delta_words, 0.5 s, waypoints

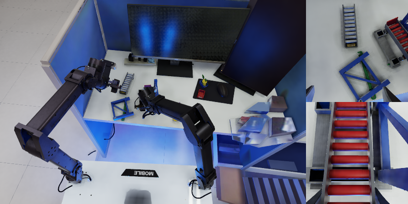R 5 877 568, -6 81 58, 100 0 10, 47. L -194 691 568, 18 79 59, 94 4 -33, 68. Camera 946, 2 83 56, 100 -3 0

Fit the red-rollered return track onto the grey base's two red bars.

R right 1 down 11 near 2 tipaway 4 tipleft 1 close 13 L right 0 tipaway 0 close 1
